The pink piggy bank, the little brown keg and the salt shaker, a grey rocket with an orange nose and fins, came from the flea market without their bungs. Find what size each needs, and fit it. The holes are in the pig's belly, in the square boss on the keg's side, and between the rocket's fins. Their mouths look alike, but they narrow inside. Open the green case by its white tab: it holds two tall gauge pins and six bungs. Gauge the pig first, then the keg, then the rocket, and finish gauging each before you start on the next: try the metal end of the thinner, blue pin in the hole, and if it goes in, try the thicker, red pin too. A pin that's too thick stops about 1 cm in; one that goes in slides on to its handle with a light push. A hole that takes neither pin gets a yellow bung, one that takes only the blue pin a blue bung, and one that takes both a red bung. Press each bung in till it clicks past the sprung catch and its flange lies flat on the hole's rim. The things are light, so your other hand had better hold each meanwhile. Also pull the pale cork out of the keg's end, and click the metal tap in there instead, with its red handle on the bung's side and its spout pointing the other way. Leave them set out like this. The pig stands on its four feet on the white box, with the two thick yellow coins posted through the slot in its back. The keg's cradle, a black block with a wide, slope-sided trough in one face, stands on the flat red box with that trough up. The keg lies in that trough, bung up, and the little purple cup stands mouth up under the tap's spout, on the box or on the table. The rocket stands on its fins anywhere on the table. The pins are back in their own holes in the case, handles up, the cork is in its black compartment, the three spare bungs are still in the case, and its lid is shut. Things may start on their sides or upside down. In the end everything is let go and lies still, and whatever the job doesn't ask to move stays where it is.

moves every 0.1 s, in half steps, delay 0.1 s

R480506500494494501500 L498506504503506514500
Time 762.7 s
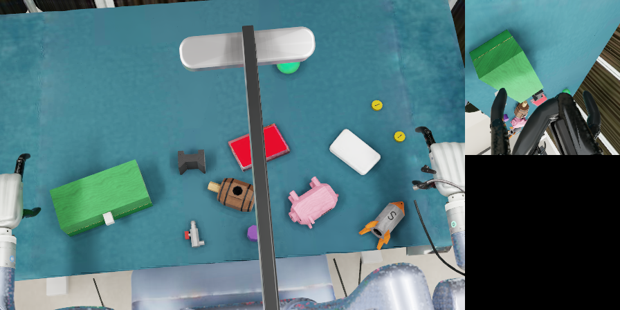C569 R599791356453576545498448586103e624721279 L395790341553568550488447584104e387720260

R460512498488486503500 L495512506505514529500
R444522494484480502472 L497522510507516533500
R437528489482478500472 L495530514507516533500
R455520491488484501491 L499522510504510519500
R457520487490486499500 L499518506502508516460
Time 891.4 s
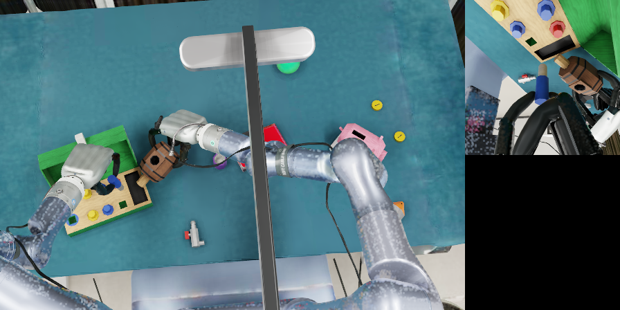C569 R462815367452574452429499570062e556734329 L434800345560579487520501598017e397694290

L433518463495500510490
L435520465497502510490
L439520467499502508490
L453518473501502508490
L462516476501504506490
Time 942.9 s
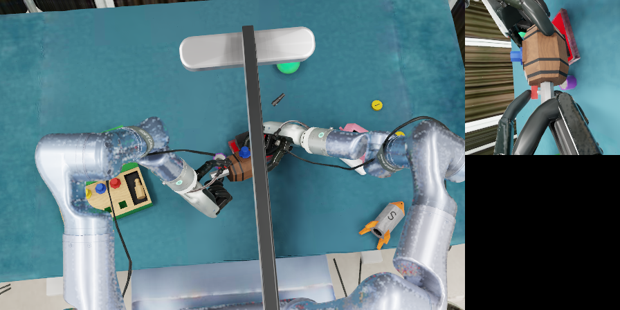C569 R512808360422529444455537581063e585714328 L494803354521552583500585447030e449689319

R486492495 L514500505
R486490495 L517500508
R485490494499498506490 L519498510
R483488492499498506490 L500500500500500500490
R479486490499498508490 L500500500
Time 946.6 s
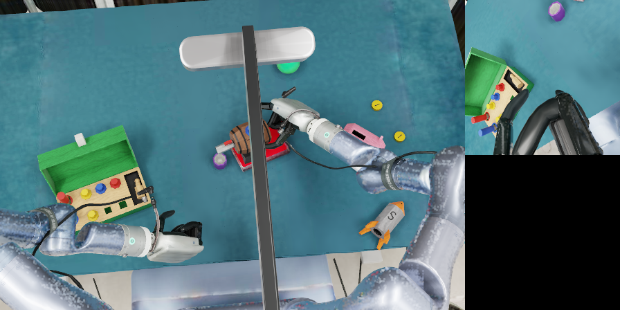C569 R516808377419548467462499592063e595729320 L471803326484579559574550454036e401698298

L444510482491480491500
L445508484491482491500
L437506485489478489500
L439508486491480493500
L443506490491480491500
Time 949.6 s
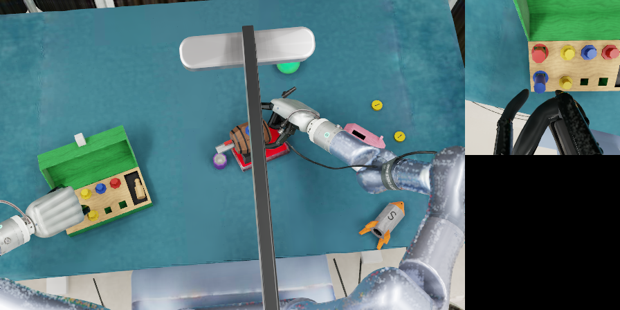C569 R516809377419548467462499592063e595729320 L408811332500600500593500536036e390714282

hold
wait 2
R500508500498500500490 L498514496
R502518500496500502490 L499526494500498498500
R500522498 L501532494
R498520498 L500528496
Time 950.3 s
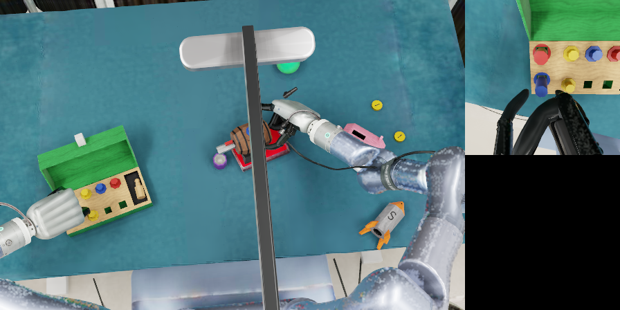C569 R516811378418547466463501593063e594730321 L407815332500600499593500537036e390717282

R496512500 L500522498
R498510500 L500518498
R498506502 L500508500500500500467
R498504500 L500502500500500500467
R498500500502500500524 L500500500500500500488
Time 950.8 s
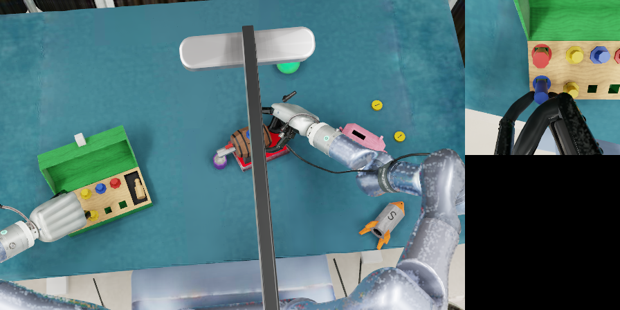C569 R516814377419547466462501593063e593732321 L407819331500600499593500537017e391722282

R498498500502500500524 L500500500500500500488
R500492502500500502518 L500500500500500500488
R502490502500500500506
R506484503
R508476503
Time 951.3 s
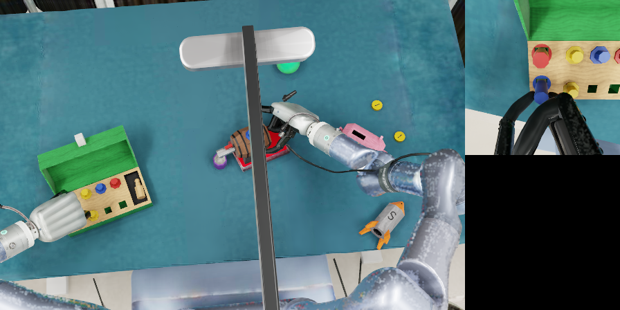C569 R516813377418547466462500592072e594731321 L407819331500600499593500537017e391722282

R510474505
R510474505
R522474498509494487500
R535474494519488476500
R552480485518490478500
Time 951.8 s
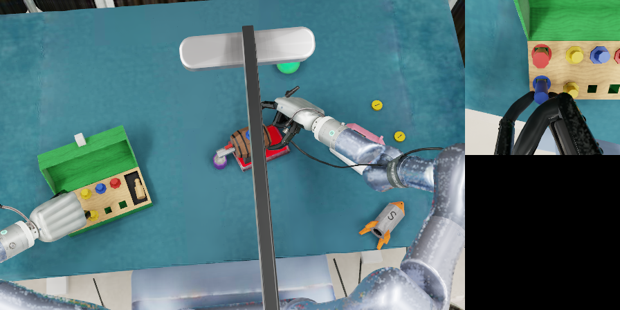C569 R520806377423554466458498591072e597725320 L407819331500600499593500537017e391722282

R563488474516492480500
R548496479509496487500
R547498477507496489486
R558500468510492485486
R566502465510492483494
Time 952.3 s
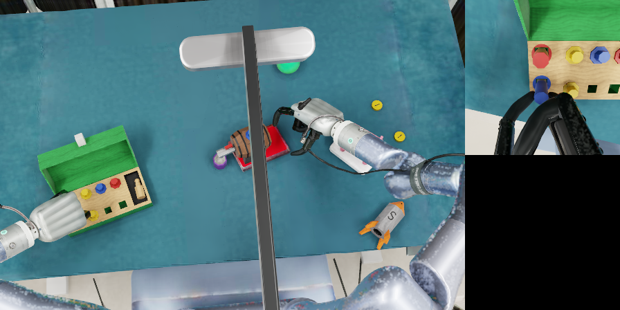C569 R532804371434568469452493587069e605716315 L407819331500600499593500537017e391722282

R564502462510492485500
R562500460509494487500
R565502458509494487500
R543502472505496490500
R543504470505496490500
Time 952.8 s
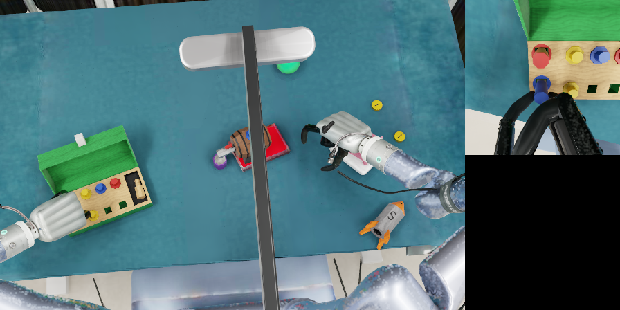C569 R547804362444578471446492584066e611710308 L407819331500600499593500537017e391722282

R552504461505494490500
R565508455505494486500
R541504470505496490500
R541506472505496492500
R552510463505494490500
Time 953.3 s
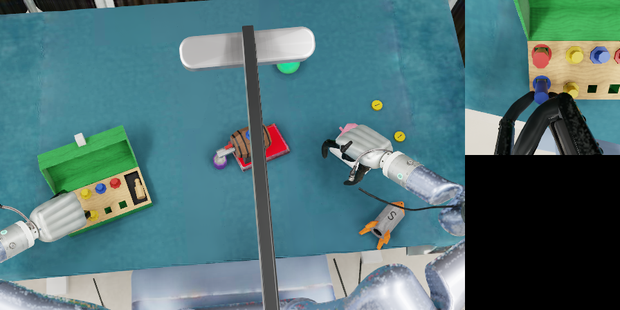C569 R559805354452583473442492581066e615707302 L407819331500600499593500537017e391722282

R565514458505494488500
R543508472503496492500
R545514475503496492500
R555518470505494490500
R564526462503494488500
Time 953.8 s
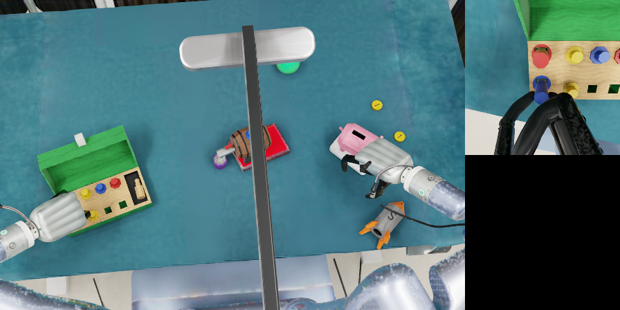C569 R571807346459588475437493578066e617706298 L407819331500600499593500537017e391722282

R539516476503494494500
R536518482503494494500
R540522480503494492500
R544524479501496492500
R532518483
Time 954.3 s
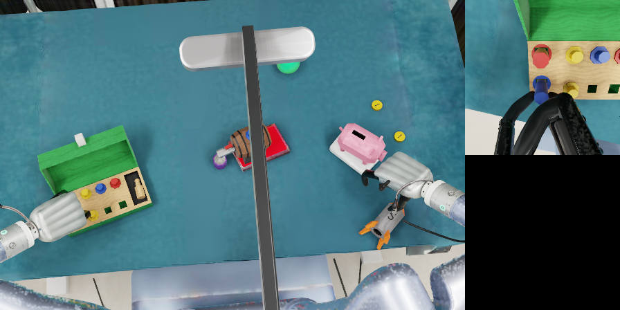C569 R583812341466591475433496574066e619709295 L407819331500600499593500537017e391722282

R525516489500496496500
R521514490
R519512492500498496500
R515512492
R513510493500498496500
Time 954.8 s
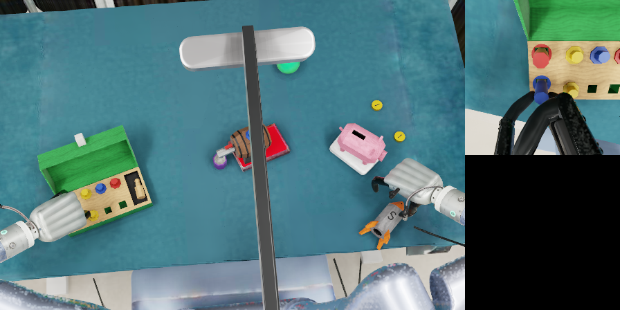C569 R589815338469592475432497573066e619712294 L407819331500600499593500537017e391722282

R513510493
R515510495500496498500
R515510493
R507506495
R502504496
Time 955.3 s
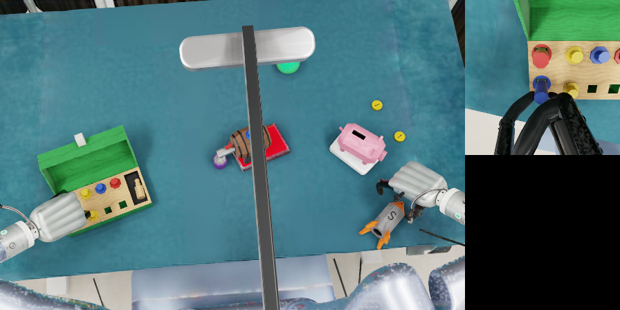C569 R592817338471592475430498572066e620715294 L407819331500600499593500537017e391722282

hold
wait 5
R508506497
R517512494496500500500
R517514494501494494500
R512512497507488489500
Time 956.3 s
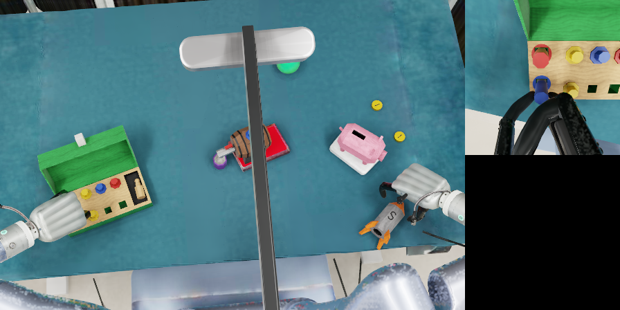C569 R594819336472593474430499571066e620717294 L407819331500600499593500537017e391722282

R502516496505494494500
R497520494
R494516495
R498512500
R498512500
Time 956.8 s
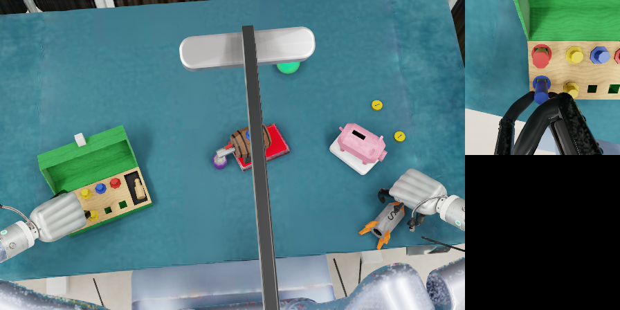C569 R595823335477594475427500568066e619720294 L407819331500600499593500537017e391722282

R498514498
R498510500
R498508500
R498510500
R500508500
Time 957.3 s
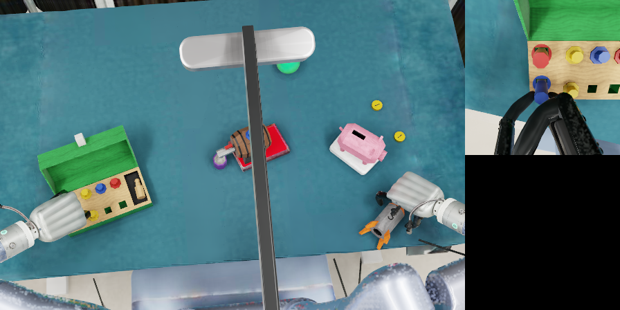C569 R594826334477594475427500568066e619722293 L407819331500600499593500537017e391722282

R500504502500500500460
R502500504500500500460
R500500502500500500463
R500498502502500500462
R500498502502500500462
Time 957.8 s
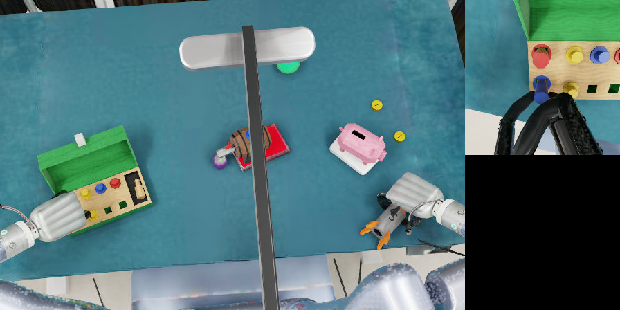C569 R594827334477594475427500568043e619723293 L407819331500600499593500537017e391722282

hold
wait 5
R500486500
R500472500
R483472504494500499490
R465478504488500503490
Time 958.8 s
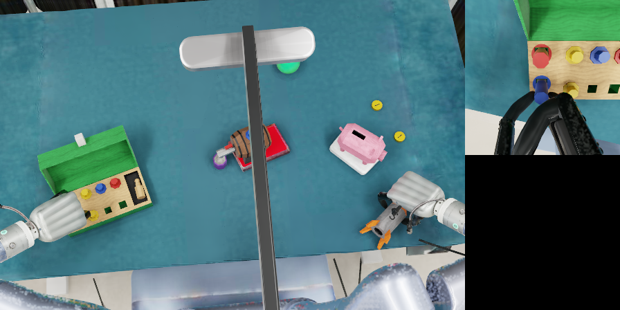C569 R593824334476594475427500569043e619720294 L407819331500600499593500537017e391722282

R445478504479500506490
R439478504473502505490
R461484506484500502490
R463486504486500503490
R448484501481504504490
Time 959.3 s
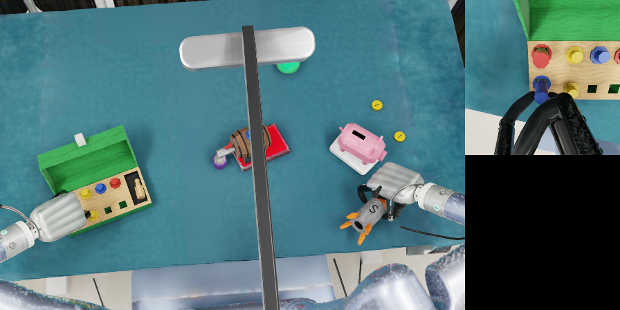C569 R580819335471587460428508569043e615710302 L407819331500600499593500537017e391722282

R437478505483502504490
R441480504484502502490
R439480504484502502490
R433478503483502504490
R462488502490500503490
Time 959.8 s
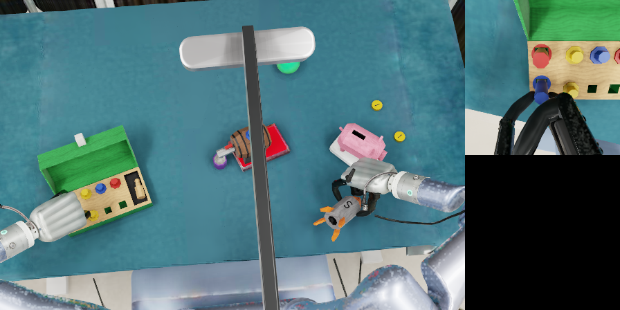C569 R564814336466578448429516569043e610704309 L407819331500600499593500537017e391721282

R462488502492500503490 L500490500
R448486499488502503490 L500480500
R430480501485502505490 L498476500
R459488504492502503490 L498486500
R460490502494500503490 L500486500
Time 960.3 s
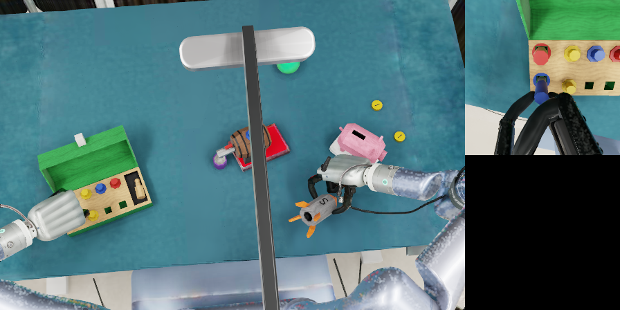C569 R551810336463571440429520568043e604700314 L407816331501600499593500537017e390718282

R442490498490502503490 L500478500
R424484498487502507490 L498474502
R456490497492502503490 L498484500
R458494498494502503490 L506484499501494492490
R444494498489504505490 L510478497502488484490
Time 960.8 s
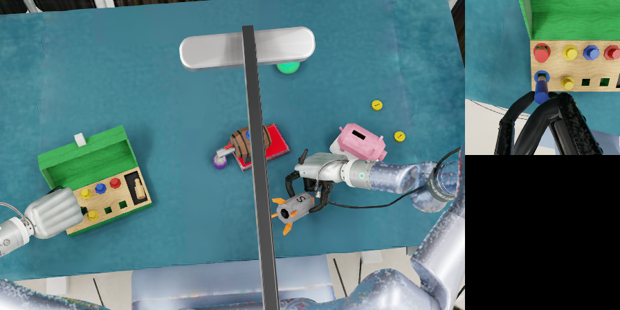C569 R538807336459565436430523568043e599700318 L408811331502600500592499538017e390714281

R424488498489502507490 L510472497504486480490
R456494497494500503490e493508507 L506482499503492488490
R456498497494502503490e495514506 L517484496503490488490
R444502496491504505490 L529478495504486482490
R424496494491504509490 L531474491504484480490
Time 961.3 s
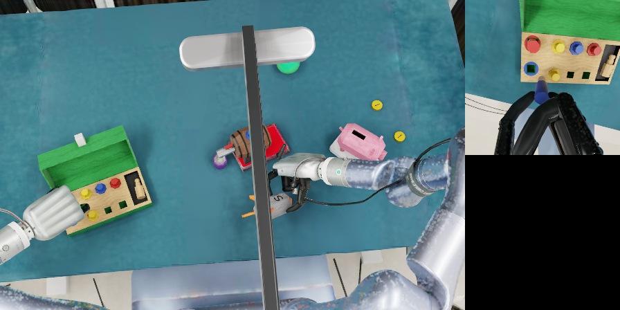C569 R524806335455558432431525568043e596702321 L412806330515599503587485547017e389714278

R454498495496502504490 L517482496503490488490
R454500497494502503490 L523484494501490488490
R440504500493504507490 L537478492504486484490
R426504498493504509490 L545474489504484480490
R456504497493504505490 L523484492501490488490
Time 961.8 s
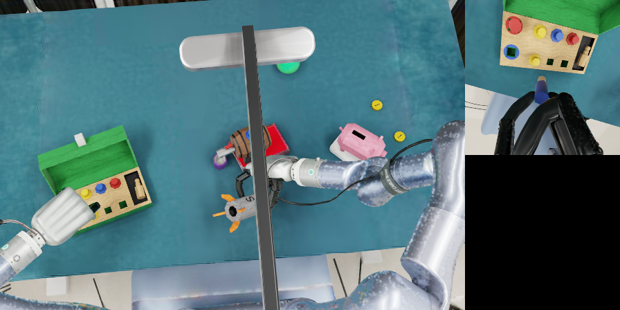C569 R509806335450552431431525568043e591709325 L421801328529595508578472555017e388713274

R456504499495502506490 L525482495501490490490
R441510504497504506490 L539476492501486486490
R425510502495504510490 L549474489502484480490
R456506501495504506490 L527486495501488488490
R458508502499502506490 L528486497501488488490
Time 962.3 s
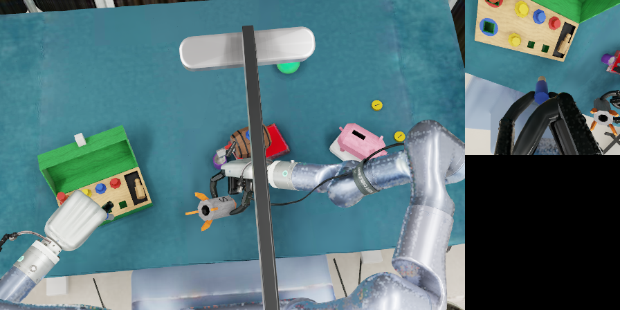C569 R495808335445546430432524569043e583716329 L430796326539591513568462562017e387713269

R441512506499504508490 L538482498502484484490
R431516503497504510490 L547480495500482480490
R431516507499504512490 L544484501500478480490
R433516507499504512490 L544488507500476480490
R445512504501502508490 L536492506500482484490
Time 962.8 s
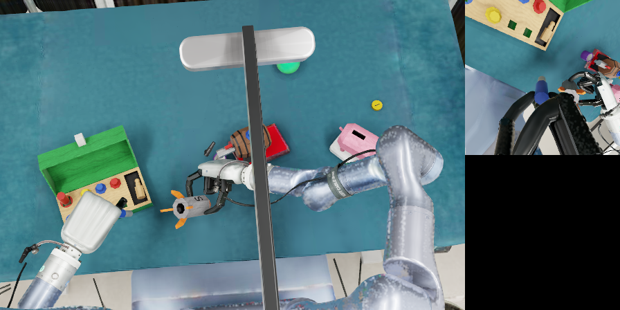C569 R480812337439541432433519572043e574725330 L440791326549585522552452571017e387718265

R455508503501500508490 L523498506499482486490
R461508506501502508490 L515502506499480486490
R470510503501502506490 L515502506499482488490
R474506501501500506490 L512500505499486490490
R484500502 L506500503499494494490
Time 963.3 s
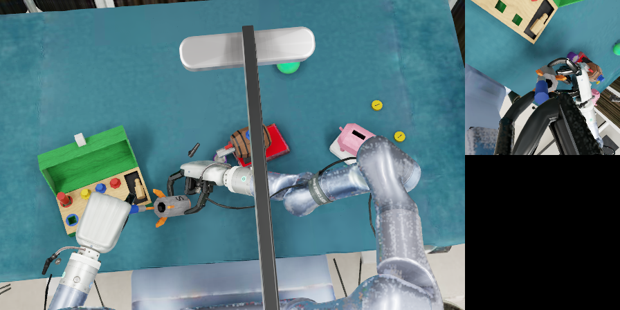C569 R470815338435537433433514573043e568733329 L446791328554579529534447578017e388728260

R488502503 L502504502
R487504505 L504504502
R484502502 L506506503
R486502501500500502490 L504506502
R486502501 L504506502
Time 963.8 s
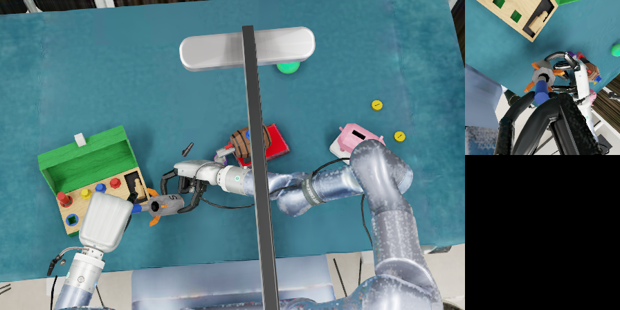C569 R466815339435536433433513573043e566735329 L447792328555578530532447579017e389730260

R486504501 L504504502
R490500501
hold
hold
hold
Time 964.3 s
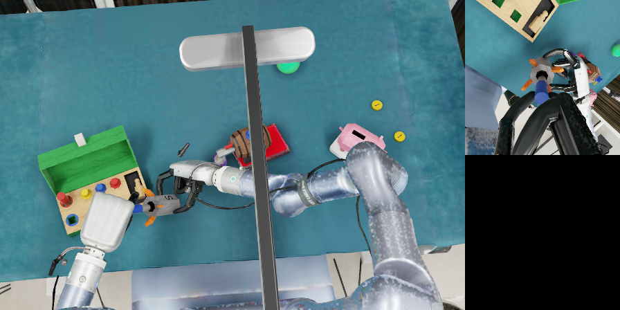C569 R464816339435536433433513573043e564737328 L447793328555578530532447579017e389731260

L502502502
L504506504
L506508505
L508510505
L506508505
L506508503
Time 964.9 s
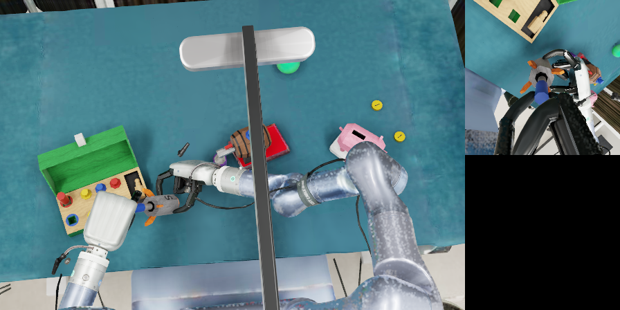C569 R464816339434536433433513573043e564737328 L448794329555578530532447579017e390733260

L506508503
L508510505
L508510505
L508508503
L508508503
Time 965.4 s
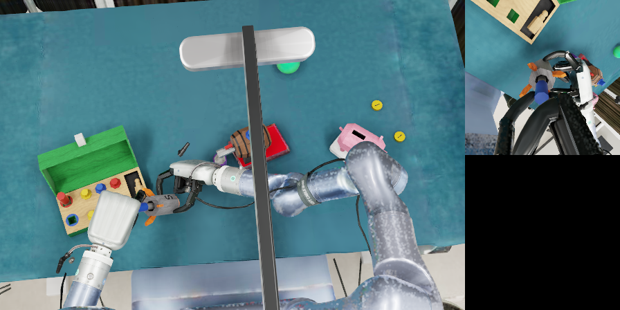C569 R464816339434536433433513573043e564737328 L450797330554578530532447579017e390735261

L510510503
L510512503
R496496496 L500500500
R493494493 L500500500500500500490
R495496493
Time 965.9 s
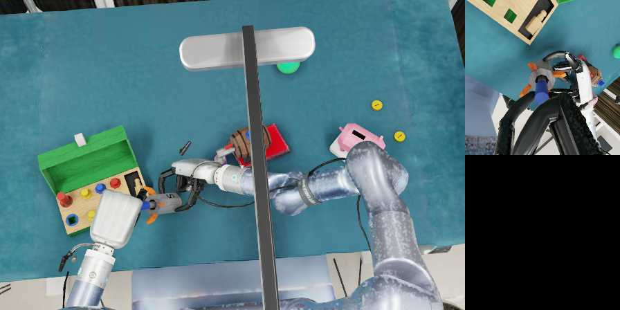C569 R465816340434536434433513573043e564736328 L450797331555578531532447578017e391737261

R495498493 L502504500
R495498491
R495498491
R495498491 L494492495
R495498491 L487482491
R497500494 L481476488
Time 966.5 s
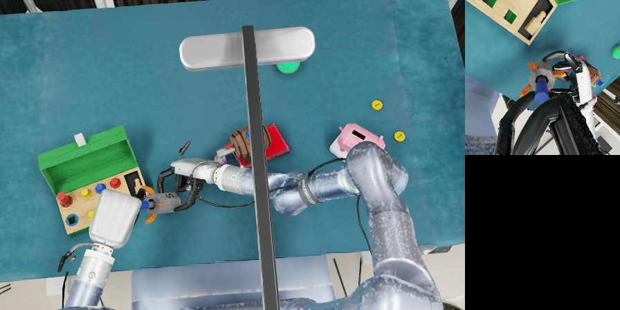C569 R464816339434536434433512573043e564737328 L450796331554578531532447578017e391735261

R502504498 L481472490
R504502502 L469480489497500510490
R504502502 L457484485494500519490
R502502502 L443502490492500523490
L432518497490500523490
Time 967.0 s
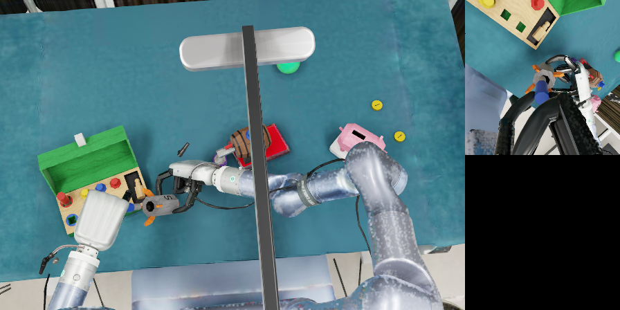C569 R464816338434535433433512573043e564737328 L442791328548583529536451579017e387725260

L450518501492500515490
L455520507492500517490
L446530514488502521490
L440532518488502523490
L440530516485502525490
